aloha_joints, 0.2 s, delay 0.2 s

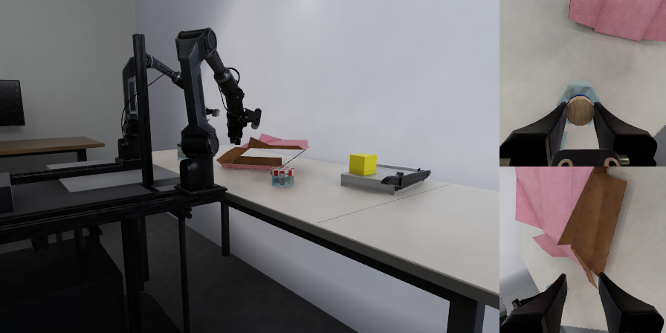R joints 33 85 -43 44 16 38, 290 -73 139, 47 51 -72, -53 -49 -69, 40. L joints -6 92 -57 -10 51 45, 307 231 113, 13 -14 -98, -73 -69 0, 33. Camera -471 -1174 271, 58 79 -18, 80 -60 -1
[-0.105, 1.614, -0.999, -0.171, 0.886, 0.792, 0.33, 0.569, 1.475, -0.754, 0.775, 0.287, 0.659, 0.40]

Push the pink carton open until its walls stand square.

[0.065, 1.727, -1.154, -0.130, 0.922, 0.594, 0.00, 0.554, 1.465, -0.601, 0.742, -0.159, 0.753, 0.44]
